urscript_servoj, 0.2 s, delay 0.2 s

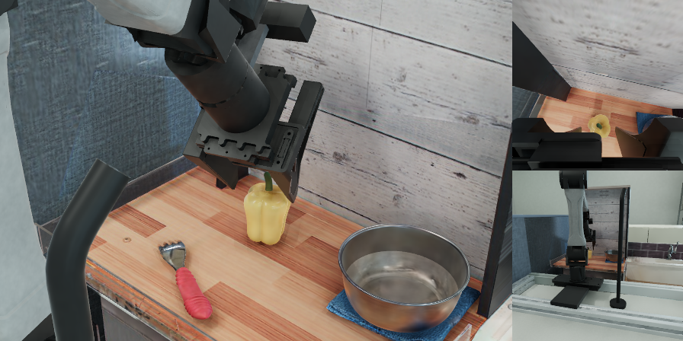R joints 15 89 51 -14 6 0, 351 78 67, 61 6 -79, 20 -97 9, 68. Camera -150 -364 487, 64 57 -51, 67 -75 0
servoj([0.2686, 1.5507, 0.8869, -0.2467, 0.1066, -0.0043])
rq_move(22)

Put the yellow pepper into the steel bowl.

servoj([0.2558, 1.6464, 0.8921, -0.1978, 0.0899, -0.0111])
